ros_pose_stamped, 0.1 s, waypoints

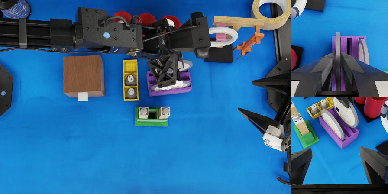R -55 -215 245, 43 70 -57, 85 -52 0, 60. L 52 -92 143, 6 -57 -82, -99 -11 0, 5. Camera -145 21 757, 17 -4 -98, -1 -100 4
right_pose: {position: {x: -0.0552, y: -0.2148, z: 0.2446}, orientation: {x: -0.775, y: -0.433, z: -0.402, w: 0.226}}
right_gripper: {position: 0.0603}
left_pose: {position: {x: 0.0521, y: -0.0921, z: 0.1429}, orientation: {x: 0.710, y: -0.637, z: 0.224, w: 0.200}}
left_gripper: {position: 0.0051}

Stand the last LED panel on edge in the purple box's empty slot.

right_pose: {position: {x: -0.0553, y: -0.2149, z: 0.2447}, orientation: {x: -0.774, y: -0.432, z: -0.403, w: 0.228}}
right_gripper: {position: 0.0613}
left_pose: {position: {x: 0.0522, y: -0.0913, z: 0.1411}, orientation: {x: 0.711, y: -0.636, z: 0.223, w: 0.201}}
left_gripper: {position: 0.0000}
